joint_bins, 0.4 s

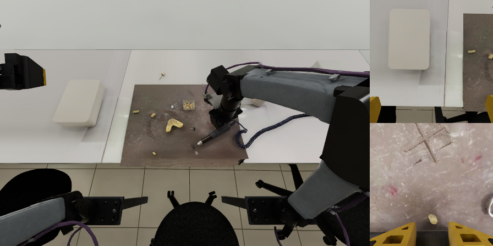R joints 29 113 76 -54 0 -3, 306 -144 23, -2 -1 -100, 52 -85 0, 25. L joints 14 77 98 -83 6 11, 274 361 309, 48 1 -88, 3 -100 0, 93. Camera 55 0 555, 42 0 -91, 0 -100 0

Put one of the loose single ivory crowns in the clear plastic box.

128 129 127 130 128 128 68 128 128 128 128 128 128 255
